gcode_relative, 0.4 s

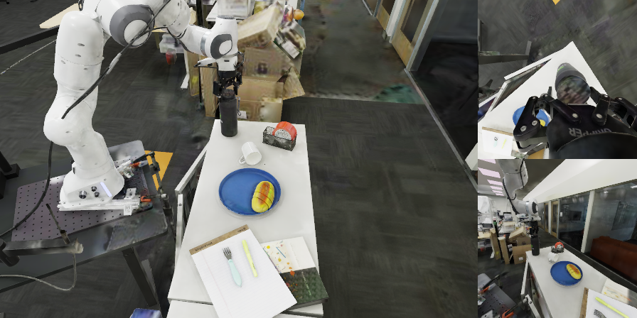R 578 196 200, -1 0 -100, 93 37 -1, 88. Camera 164 -906 928, 29 67 -68, 92 -39 0

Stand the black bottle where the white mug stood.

G91 G1 X0.7 Y-0.1 Z0.7 A0.1 B0.0 C0.0 S44.3
